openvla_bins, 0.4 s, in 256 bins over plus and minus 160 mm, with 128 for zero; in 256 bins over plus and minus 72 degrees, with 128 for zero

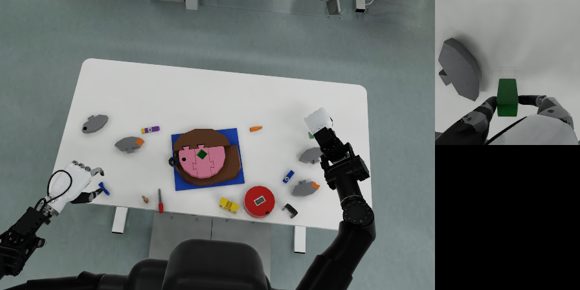R 346 -44 1265, 18 31 93, -16 -93 34, 23, tips 12 128 187, 15 172 205, -4 127 155, -24 136 149, -45 144 144. L -350 111 1063, 65 7 76, 10 -100 0, 35, tips 10 104 201, 8 173 215, 23 124 157, 41 135 149, 59 146 140. Camera 1223, 2 -34 -94

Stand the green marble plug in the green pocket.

47 140 112 129 122 109 0 128 128 128 128 128 128 128 128 128 128 128 128 128 128 128 128 128 128 128 128 128 105 128 128 128 128 128 128 128 128 128 128 128 128 128 128 128
